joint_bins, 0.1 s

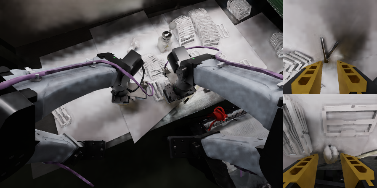R joints 17 88 43 -47 0 -4, 210 -164 27, -2 -1 -100, 36 -93 0, 49. L joints -38 100 55 -48 0 53, 213 60 26, -3 2 -100, -100 3 3, 29. Camera 55 -13 573, 29 -1 -96, -3 -100 0

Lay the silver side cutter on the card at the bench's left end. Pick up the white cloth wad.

128 128 128 128 128 128 131 128 128 128 128 128 128 78
